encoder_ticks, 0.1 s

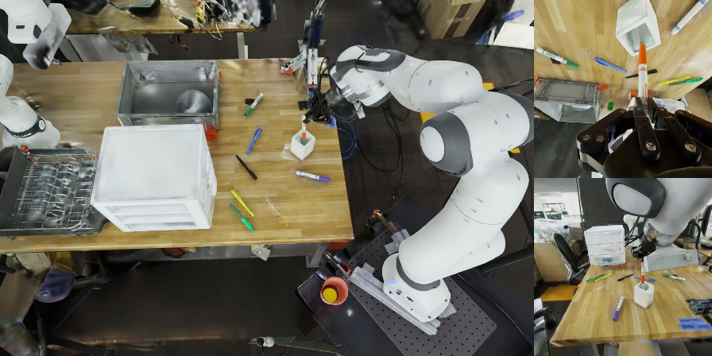R joints -24 14 3 -122 60 127 -125, 592 -75 223, 34 59 -74, -87 49 -1, 14. Camera 114 499 1229, 34 -28 -90, -62 -78 1
1781,2210,2084,654,2725,3498,623,14

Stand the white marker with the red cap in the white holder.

1778,2231,2085,664,2727,3502,593,0
